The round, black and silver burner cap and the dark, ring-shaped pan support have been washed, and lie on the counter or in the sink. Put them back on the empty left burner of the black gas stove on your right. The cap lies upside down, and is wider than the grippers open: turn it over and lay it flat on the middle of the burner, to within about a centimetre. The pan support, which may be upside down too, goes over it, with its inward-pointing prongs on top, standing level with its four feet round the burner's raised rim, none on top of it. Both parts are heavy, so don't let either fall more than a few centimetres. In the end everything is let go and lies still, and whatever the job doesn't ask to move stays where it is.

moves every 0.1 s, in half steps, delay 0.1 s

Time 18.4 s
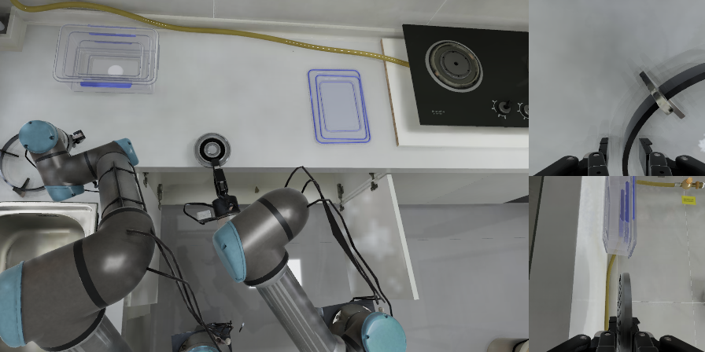C570 R501772351474501596500400500015 L387783360482594529416500446035

R553438518501504479490
R592416529501506460490 L500498500500502500476
R620400538502510444490 L500498500500502500491
R651398547502510427490 L500496500499502502492
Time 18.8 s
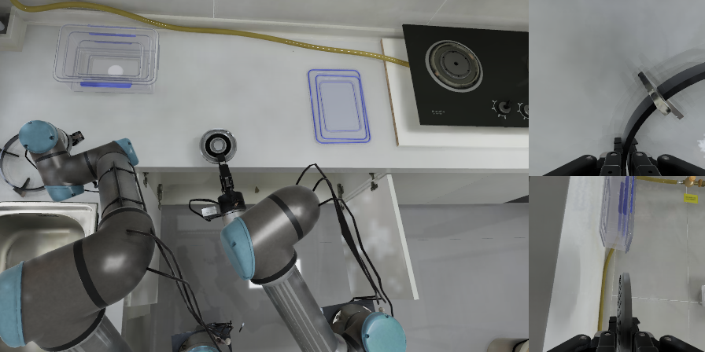C570 R506765353475502597492400500015 L387783360482594529416500446008

R672400552501512416490 L499494502499500502492
R688408557498510406490 L497484501496500507492
R700416559497510402490 L497474501494500511492
R705426561493508401490 L497452501491500514492
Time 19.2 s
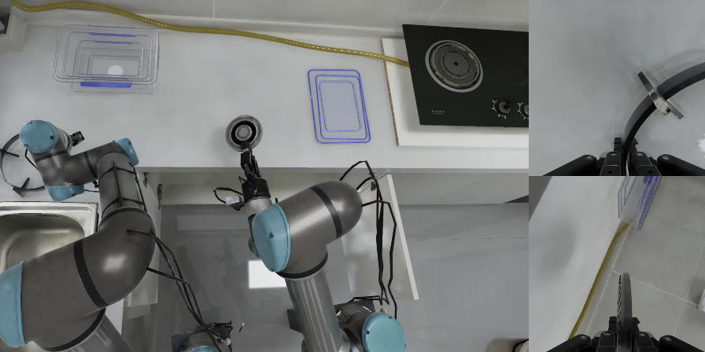C570 R526753360482509598459409501015 L387783359481594528415499447008

R709432562493506401490 L497430503492500516492
R710440565490504399490 L499418504493500515492
R712444565490502399490 L499412504494500511492
R714448566485500400490 L499422504497500508492
